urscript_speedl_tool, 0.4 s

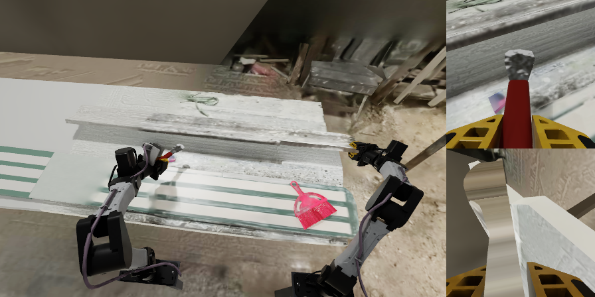R 604 880 607, -34 48 81, -11 83 -54, 20. L -233 811 494, 47 50 73, 84 1 -54, 20. Camera 951, 1 83 56, 100 -1 0

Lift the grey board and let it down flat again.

speedl(in_tool([0.003, 0.011, 0.003, 0.03, -0.01, -0.01]), a=5) # right
rq_move(255) # right
speedl(in_tool([0.000, -0.001, 0.000, 0.01, 0.00, 0.00]), a=5) # left
rq_move(254) # left
